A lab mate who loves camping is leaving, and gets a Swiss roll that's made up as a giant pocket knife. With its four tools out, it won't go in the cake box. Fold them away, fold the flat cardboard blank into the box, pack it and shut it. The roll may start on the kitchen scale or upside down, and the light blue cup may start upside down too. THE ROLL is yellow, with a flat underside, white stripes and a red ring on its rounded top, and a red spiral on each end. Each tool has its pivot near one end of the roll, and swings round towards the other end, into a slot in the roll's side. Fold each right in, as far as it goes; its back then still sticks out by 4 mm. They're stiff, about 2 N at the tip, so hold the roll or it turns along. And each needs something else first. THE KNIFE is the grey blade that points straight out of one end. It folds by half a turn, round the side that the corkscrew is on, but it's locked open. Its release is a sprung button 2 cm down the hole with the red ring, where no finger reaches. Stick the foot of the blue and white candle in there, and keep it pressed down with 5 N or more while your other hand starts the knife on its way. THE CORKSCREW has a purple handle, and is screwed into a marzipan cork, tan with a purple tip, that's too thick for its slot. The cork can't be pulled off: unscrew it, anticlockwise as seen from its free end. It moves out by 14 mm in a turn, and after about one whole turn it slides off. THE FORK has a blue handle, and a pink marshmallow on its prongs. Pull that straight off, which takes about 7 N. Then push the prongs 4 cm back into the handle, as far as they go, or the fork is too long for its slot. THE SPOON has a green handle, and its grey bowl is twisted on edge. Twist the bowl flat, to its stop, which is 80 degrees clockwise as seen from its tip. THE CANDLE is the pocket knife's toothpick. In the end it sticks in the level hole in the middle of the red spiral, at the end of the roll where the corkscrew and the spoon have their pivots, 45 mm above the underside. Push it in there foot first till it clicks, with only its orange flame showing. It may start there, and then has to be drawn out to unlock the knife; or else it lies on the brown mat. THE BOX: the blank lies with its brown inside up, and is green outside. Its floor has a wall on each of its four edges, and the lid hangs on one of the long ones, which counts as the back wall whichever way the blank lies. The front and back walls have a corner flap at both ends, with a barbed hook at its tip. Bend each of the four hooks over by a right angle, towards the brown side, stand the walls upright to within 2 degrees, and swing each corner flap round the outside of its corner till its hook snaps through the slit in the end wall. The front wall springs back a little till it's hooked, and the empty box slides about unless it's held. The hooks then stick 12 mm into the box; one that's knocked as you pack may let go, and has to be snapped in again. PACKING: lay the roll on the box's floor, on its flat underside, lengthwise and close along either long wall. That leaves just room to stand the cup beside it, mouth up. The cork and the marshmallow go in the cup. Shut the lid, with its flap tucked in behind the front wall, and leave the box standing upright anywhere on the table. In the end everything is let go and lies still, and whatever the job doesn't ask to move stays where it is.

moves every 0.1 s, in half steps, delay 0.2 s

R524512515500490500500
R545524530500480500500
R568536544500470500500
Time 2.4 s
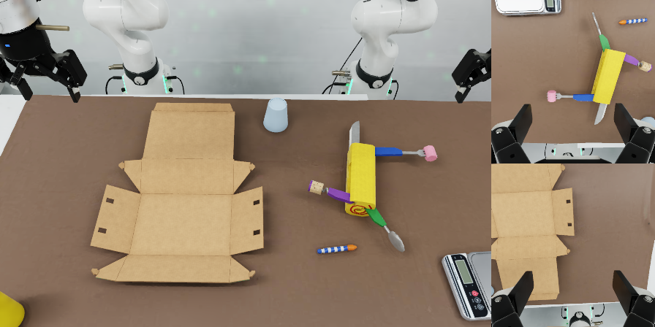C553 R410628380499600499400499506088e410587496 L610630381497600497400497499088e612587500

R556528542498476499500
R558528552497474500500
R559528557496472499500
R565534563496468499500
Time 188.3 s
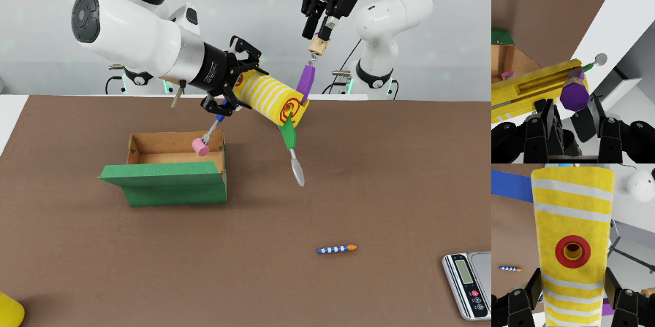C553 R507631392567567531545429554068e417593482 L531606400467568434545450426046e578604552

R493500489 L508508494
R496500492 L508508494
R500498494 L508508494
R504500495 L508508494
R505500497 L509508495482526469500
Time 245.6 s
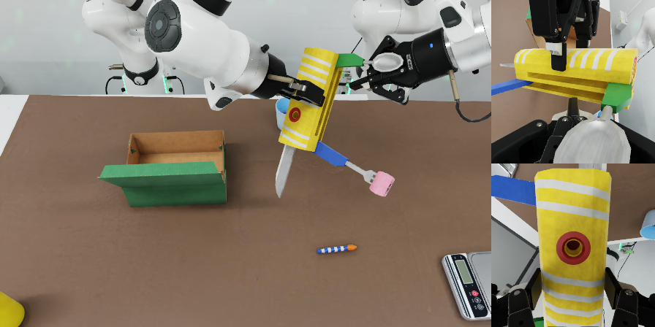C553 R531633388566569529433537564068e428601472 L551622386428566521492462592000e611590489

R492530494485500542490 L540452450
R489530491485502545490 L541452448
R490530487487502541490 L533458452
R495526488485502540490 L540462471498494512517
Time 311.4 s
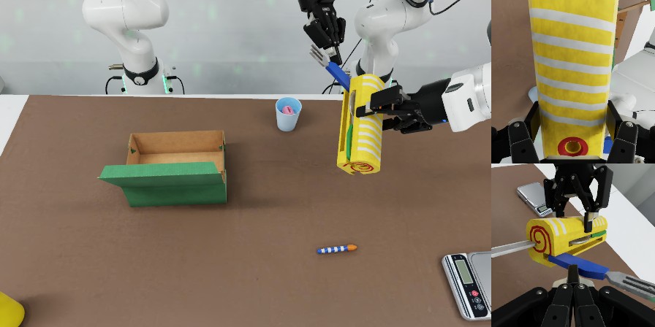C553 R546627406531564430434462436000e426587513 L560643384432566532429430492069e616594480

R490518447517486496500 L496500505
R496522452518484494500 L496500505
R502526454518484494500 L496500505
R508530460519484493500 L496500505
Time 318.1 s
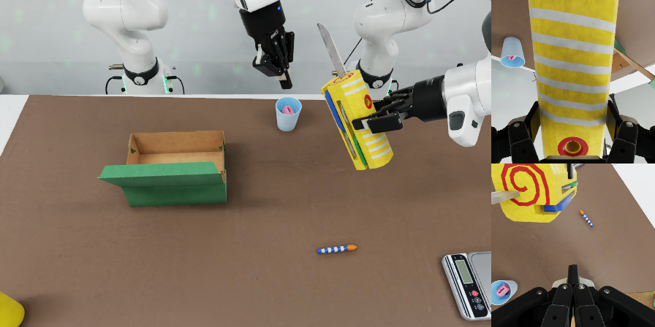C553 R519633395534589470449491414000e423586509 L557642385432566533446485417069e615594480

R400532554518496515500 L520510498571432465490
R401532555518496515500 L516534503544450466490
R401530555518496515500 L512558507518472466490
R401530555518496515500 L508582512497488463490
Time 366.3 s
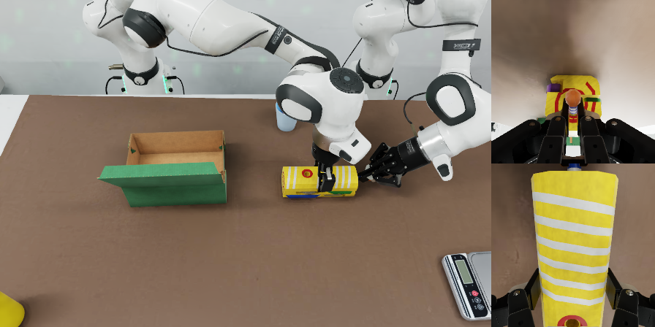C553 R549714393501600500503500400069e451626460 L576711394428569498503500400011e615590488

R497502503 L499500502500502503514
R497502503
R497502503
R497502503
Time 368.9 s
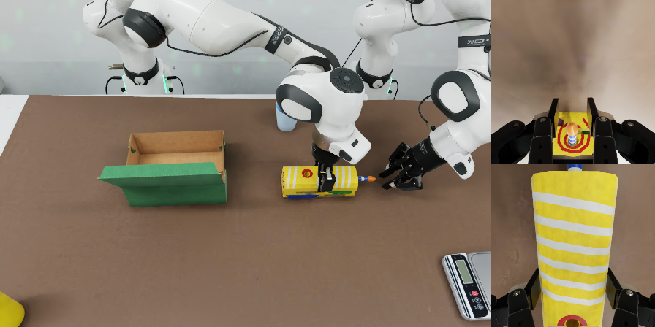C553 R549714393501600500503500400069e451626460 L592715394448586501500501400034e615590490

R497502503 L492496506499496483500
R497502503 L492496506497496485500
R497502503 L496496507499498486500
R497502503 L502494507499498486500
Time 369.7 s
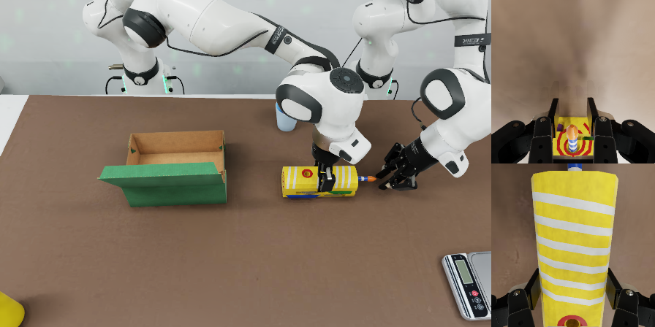C553 R549714393501600500503500400069e451626460 L590716394454589501500501400034e613590491

R497502503 L506494505497498487500
R497502503 L506494505497498487500
R497502503 L506494505497498487500
R497502503 L506494505497498487500
R497502503 L506494505497498487500
R497502503 L502492507498498490500
R497502503 L500494506498498493500
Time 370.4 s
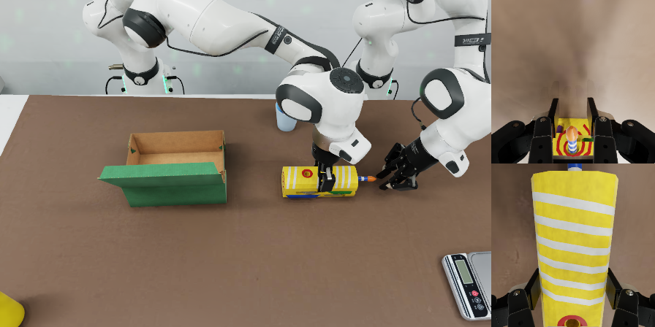C553 R549714393501600500503500400069e451626460 L591716394456590501500501400034e613589491

R497502503 L500496506
R497502503
R497502503
R497502503
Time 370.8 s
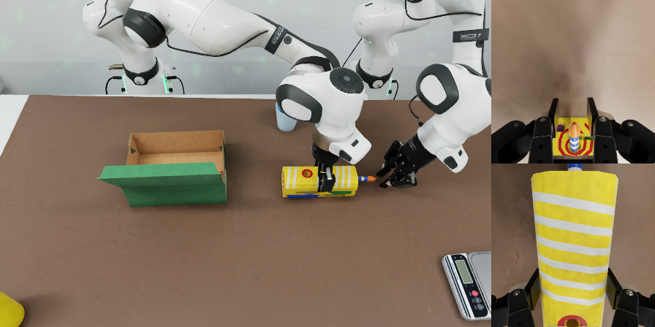C553 R549714393501600500503500400069e451626460 L591715394459591499501500400034e612589493

R497502503
R497502503
R497502503
R497502503
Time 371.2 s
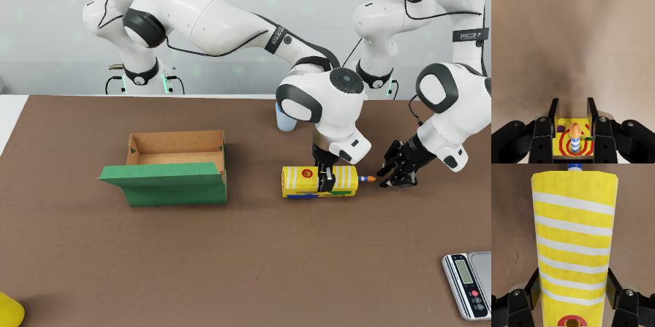C553 R549714393501600500503500400069e451626460 L591715395459591499501500400034e612589494

R497502503 L500502497500500500466
R497502503 L500502497500500500466
R497502503 L500502497502500501467
R497502503 L498502499502500501482
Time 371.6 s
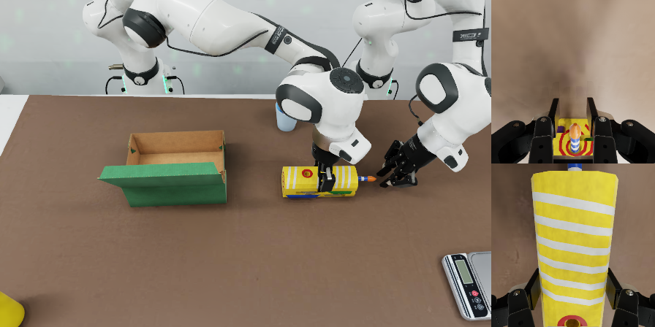C553 R549714393501600500503500400069e451626460 L591715395459591499501500400026e612589494

R497502503
R497502503
R497502503
R497502503
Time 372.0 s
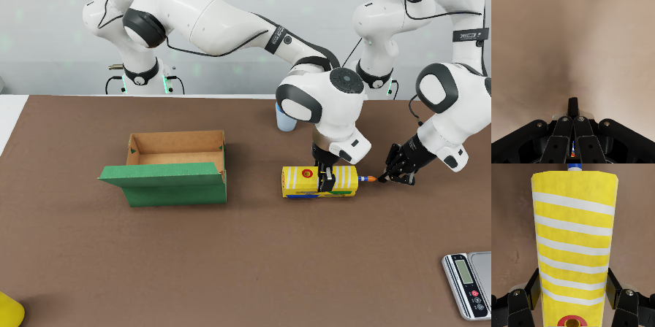C553 R549714393501600500503500400069e451626460 L591715395459591499502500400000e612589494

R497502503
R497502503
R497502503
R497502503
R497502503
R497502503
R497502503 L488502498
R497502503 L477500496
R497502503 L467500496
R497502503 L460498495
R497502503 L460498492
R497502503 L461498491
R497502503 L462498489
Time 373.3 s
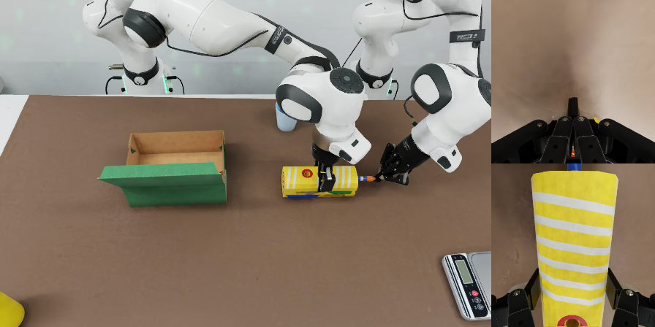C553 R549714393501600500503500400069e451626460 L587716396459591501501501400000e611589494

R497502503 L465498486
R497502503 L472500484
R497502503 L473498485
R499502504 L473498485
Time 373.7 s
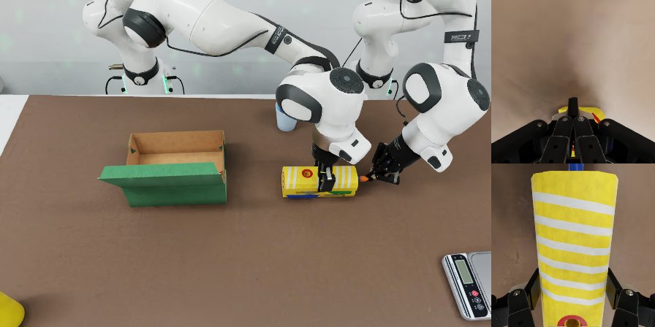C553 R549714393501600500503500400069e451626460 L582715396460591502500502400000e611589494

R499502504 L470496486
R499502504 L468496486
R499502504 L468494486496498505500
R499502504 L467494483496498505500
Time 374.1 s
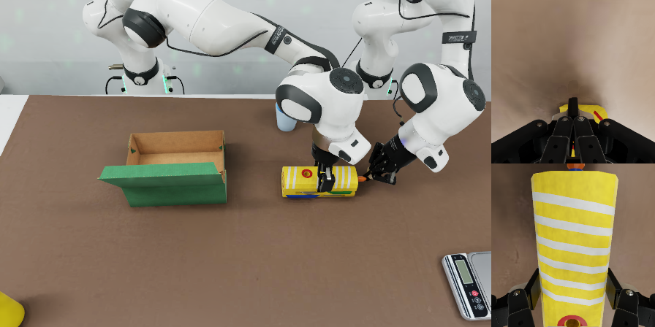C553 R549714393501600500502500400069e451626460 L580716396460591502500503400000e610589493

R499502504 L473494482496498505500
R500502506 L476494482496498505500
R500502506 L476494482496498505500
R500502506 L476494482496498505500
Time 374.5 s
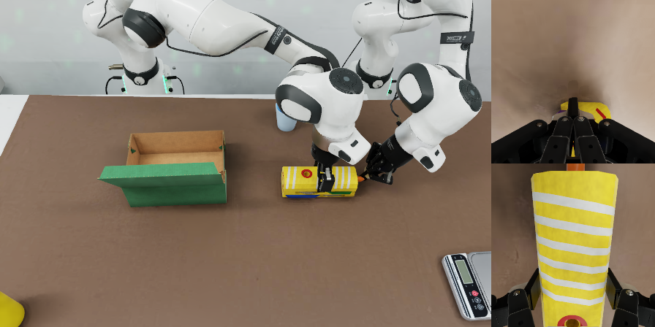C553 R549714393501600500502500400069e451626460 L579716397460591503500503400000e610589493

R500502506 L477494481496498505500
R502502504 L479494482496498505500
R502502504 L477494484496498505500
R502502504 L479494485496498505500
R503502505 L479494485496498505500
R503502505 L496494483495498503500
R503502505 L513494482
R503502505 L513494482
R503502505 L519496477494500500500
R503502505 L523496475
R503502505 L515498479
R503502505 L505498481
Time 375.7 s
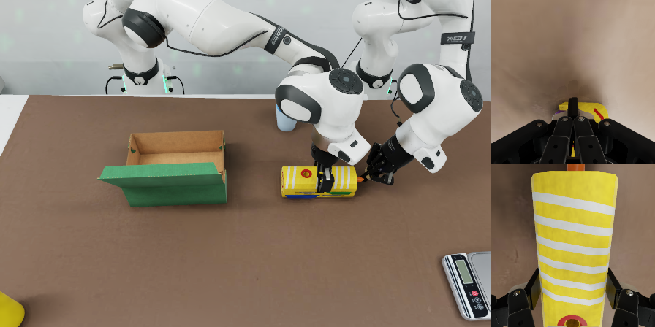C553 R548714393501600500501500400069e450626460 L579716396460591502500502400000e610589493

R503502505 L496498483
R503502505 L490498487496502502500
R503502505 L485496487
R503502505 L479496488497502503500
R503502505 L473496488496504505500
R503502505 L468496489498504506500
R503502505 L468494489496504505500
R503502505 L469492487496502505500
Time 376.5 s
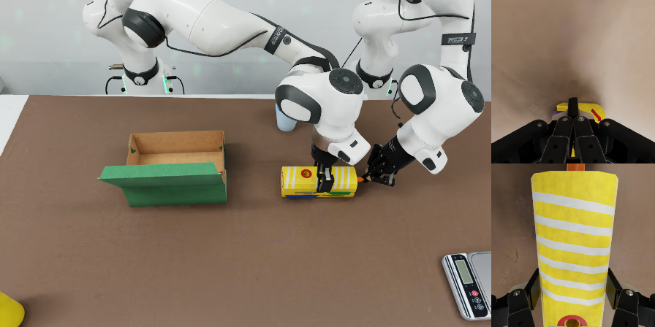C553 R548714393500600500501500400069e450626460 L579716395459591502501503400000e610589492

R505502507 L472492487496502505500
R505502507 L475492487496502505500
R508502506 L475492487
R508502506 L475492487
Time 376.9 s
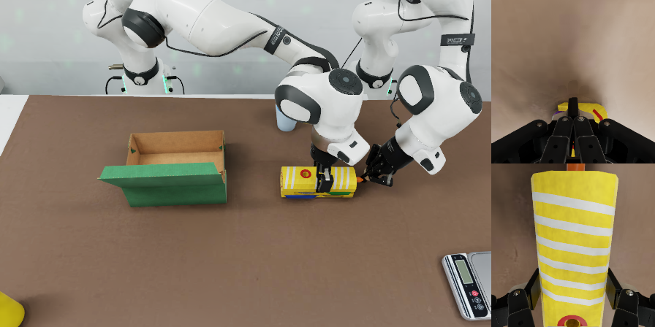C553 R548714393500600500501500400069e450625460 L578716395459591502500503400000e610589492

R508502506 L475492487
R508502506 L475492487
R508502506 L475492487
R508502506 L475492487
R508502506 L475492487
R508482506 L492492485
R508462506 L509492486496500502500
R508442506 L526494485
R508422506 L541494485
R510404503 L557476488
R513388497 L567460491494502500500
R487388497501496496490 L564446499
R460396501504496495490 L557432504496506499500
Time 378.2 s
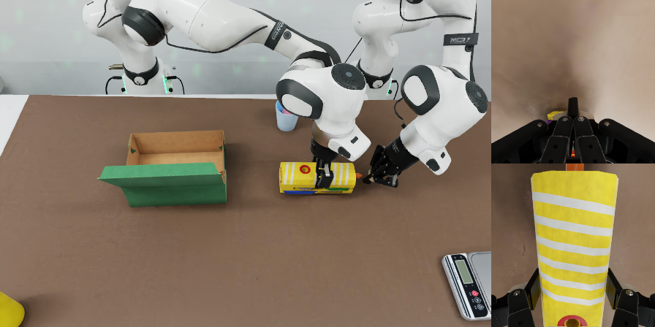C553 R547710395498600501502501400069e450624461 L582715393459591501502502400000e611589492

R438404505509494495490 L549424510497506497500
R447424507508494494490 L538440514497506497500
R439426514509492495490 L507452532495514493514
R436426520509492495490 L479466550496522489500
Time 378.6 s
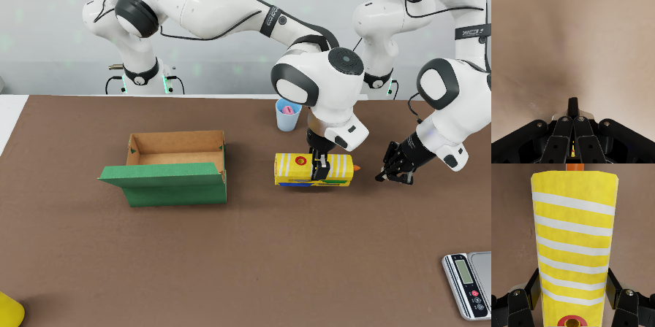C553 R542701394498600502501502400069e446619462 L587708391458591500502501400000e611589495

R428422526509492495490 L455470566494530485500
R446428520507492495490 L464478558495524488492
R441424521507492495490 L463478566493524486495
R438422521508492494490 L465478570493524484495
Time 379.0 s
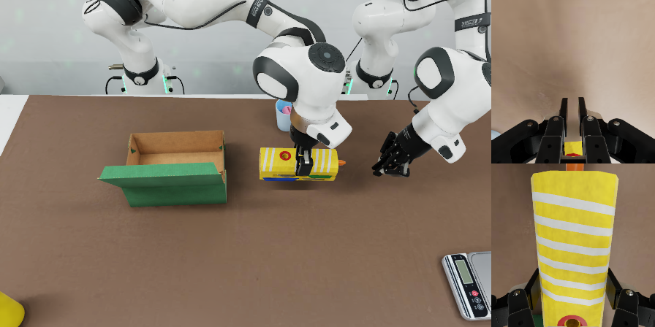C553 R531696395497600507501507400069e440613464 L583703395461592502493500400014e609588500

R430418525509492492490 L458476575491528482500
R446426517506492492490 L471478562493522484500
R442424516505494494490 L470476564493522484500
R439422519508492494490 L470476566493524484500
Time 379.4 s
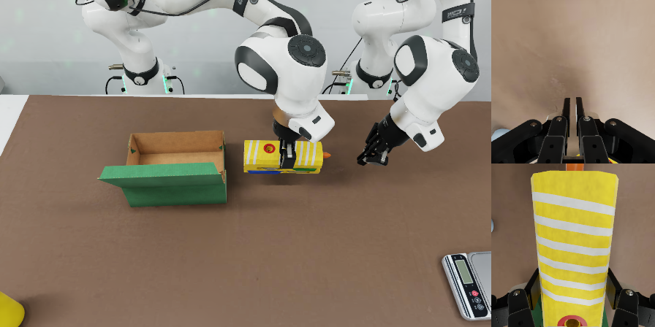C553 R521691397497599511501511401069e434606467 L574701401467594504481497402009e606587506

R434420523509492492490 L459476573493526481500
R452428517506492492490 L475482560494520485500
R445428516505492491490 L471480562494520485508
R441430521506492492490 L473480563494522482508
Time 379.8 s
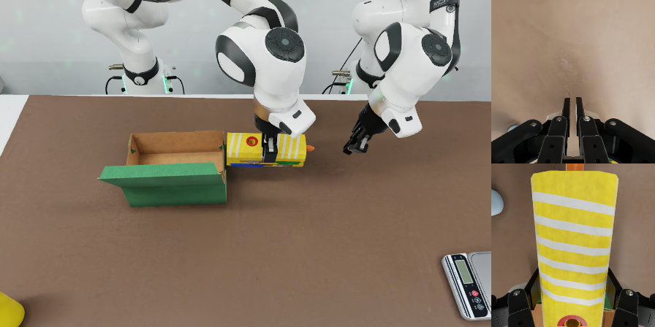C553 R511686399496599515501515401069e429601472 L565698408473596505469496405009e604587512

R430430525508492491490 L463478568495526481508
R449436517505492491490 L476482556494520485500
R443440518505492491490 L474480556494522485500
R439444519506492490490 L472478558496524483500
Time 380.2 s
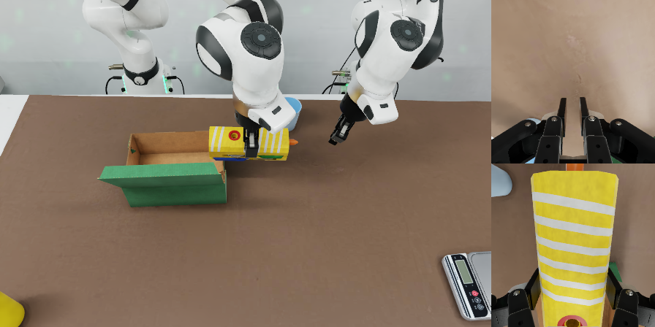C553 R500682400496598519501519402069e425597477 L557696415479598506457497410017e602587518

R429446522508492491490 L464478564495528481500
R447448516505494491490 L476480550497520485500
R443448515503494490490 L472476549497520485505
R439450517505492488490 L470474551499522483505
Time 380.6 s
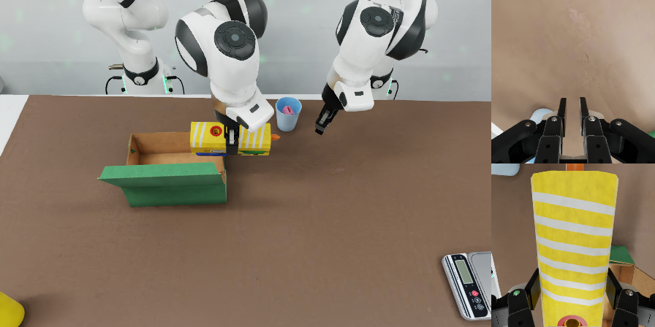C553 R489680403495597523502523403069e421594482 L548694423486599507446498416017e601587522

R429452519506492490490 L461472556499528483505
R447452513503492490490 L471478544499520486500
R444452513502494488490 L468476544497522485500
R443454515503492487490 L467476545499524483500
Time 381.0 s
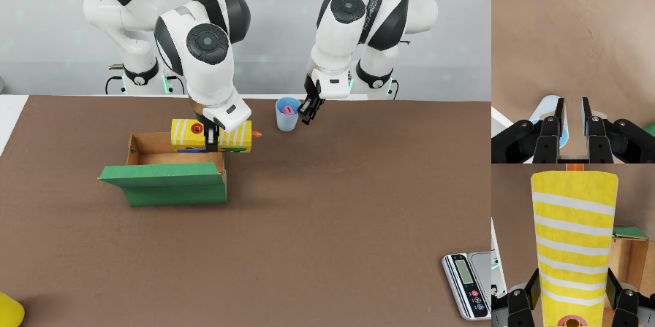C553 R477680405495596527502528404069e419591486 L540691430492599508437501423022e600588525

R432454519505492488490 L459474552500528482500
R452452514502492488490 L472480539499520486500
R449454514502494488490 L467482540499520486505
R446456515503492487490 L464486540500522484505
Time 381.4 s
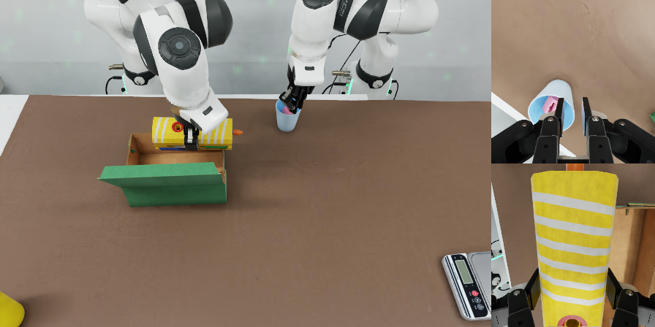C553 R466680406495595531502531405069e418590490 L533688437499600508428505431022e600588526

R442458516505492488490 L458488543503526484505
R458458509503492487490 L466492534503520487500
R479472506500494487490 L478512520503514490500
R497484503497494487490 L492528509504508493500
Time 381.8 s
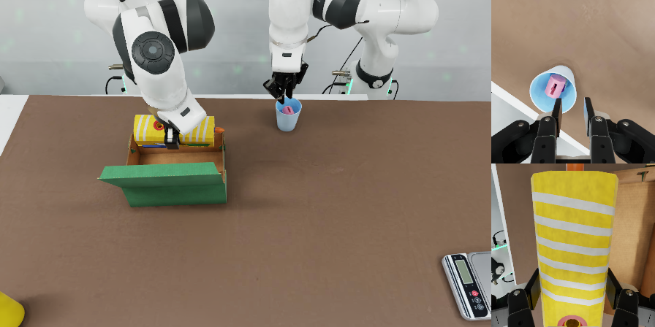C553 R455680409494594535502535406069e417589493 L526686444506600506421508440027e599588526

R506492502496492486490 L499540504505506494500
R513488497494492485490 L500536500504504495500
R514486493493492486490 L501534496
R516480490493494486490 L504532493
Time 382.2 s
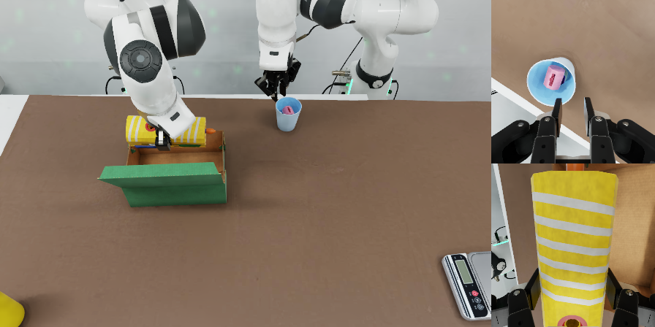C553 R450684410494593537502537407069e416588494 L523688447509599507418512443027e598588524

R519478487493494486490 L506530492
R520478485493494486490 L509530492
R521478484493494486490 L511530493
R521480484493494486490 L511532493
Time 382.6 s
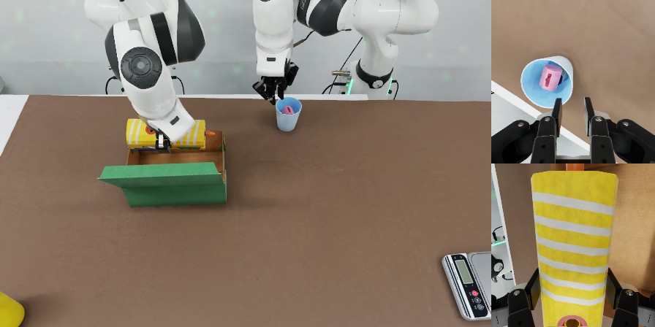C553 R450687411494592538502538407069e416588494 L521691447509599509418512444027e598588520

R521478484493494486490 L512528495
R523474482493494486490 L514522493
R521468481493494486490 L512518492
R522464480493494486490 L512514492
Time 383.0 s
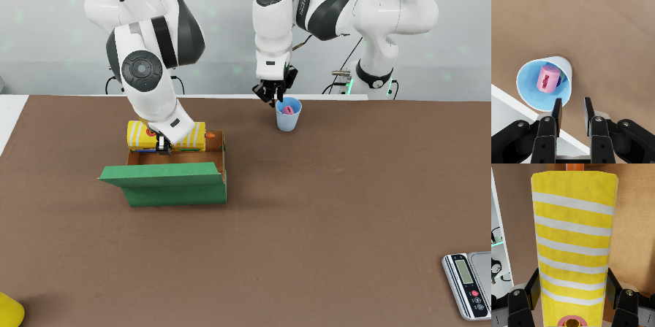C553 R449689412494593537502538407069e416588494 L521694447509599509418512444027e598588519

R522464480493494486490 L512512492
R522462480493494486490 L512512492
R522462480493494486490 L512512492
R524462481493494486490 L512512492
R524462481493494486490 L511510493
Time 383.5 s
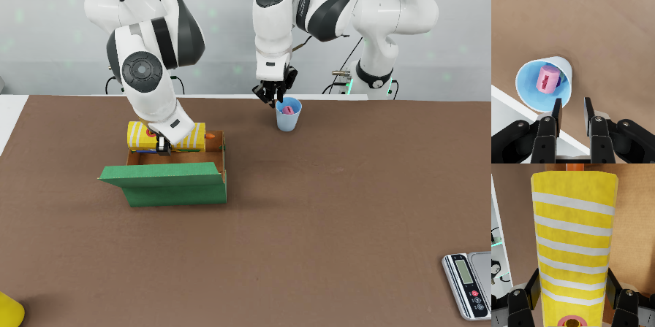C553 R449690412494593537502537407069e416588494 L521694447509599509418512444027e598588519

R524462481493494486490 L509508495
R523462482493494486490 L505504497
R523462482493494486490 L504502495
R519464484493494489490 L503500497
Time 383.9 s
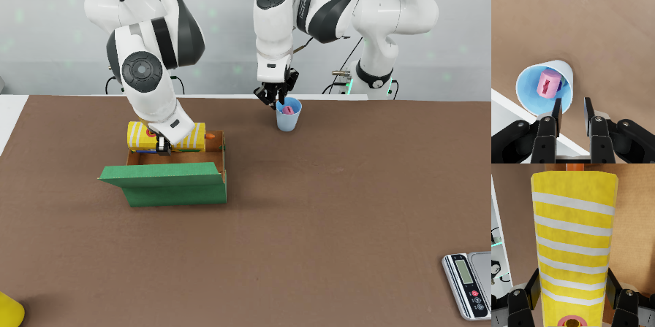C553 R450690412494593537502537407069e416588494 L522696446510599508418513444027e598588519

R517466486495494491490 L503500497
R517466486495494491490 L503500497
R517468486495494491490 L503500497
R517468486495496491490 L503500497
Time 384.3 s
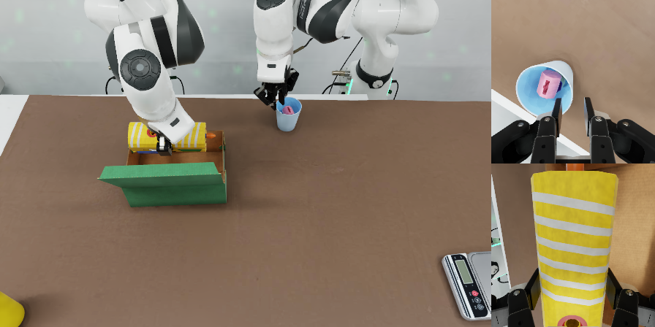C553 R450689411495593536503536407069e416588494 L522696446510599508418513444027e598588519

R517468486495496491490 L503500497
R517468486496496492490 L503500497
R516468487496496492490
R516468487496496492490
R516468487496496492490
R516468487496496492490
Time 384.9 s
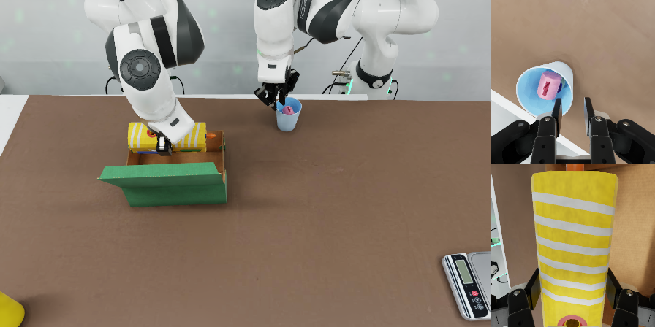C553 R450689411496593536503536407069e416588494 L523696446510599508418513444027e598588519

R516468487496496492490
R515470489496496492490
R512476492497496495490
R508484499
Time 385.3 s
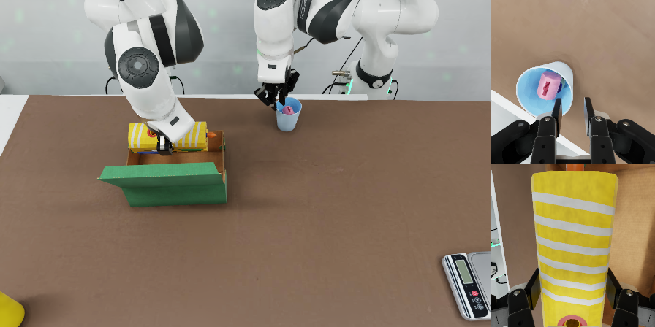C553 R451688410497594535505535406069e416588495 L523696446510599508418513444027e598588519

R505494504
R503498505
R503498505
R502498504
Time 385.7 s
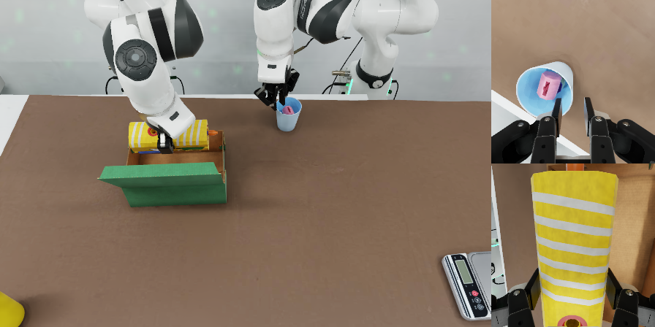C553 R452685409498594533506533406069e416588496 L523696446510599508418513444027e597588519

R502498504
R502508504 L502512501
R500516506 L504524501
R500524506 L506536502
R500532506503500503490 L505544504
R502544504 L503548505
R503552503 L502548504
R503560500 L500534503
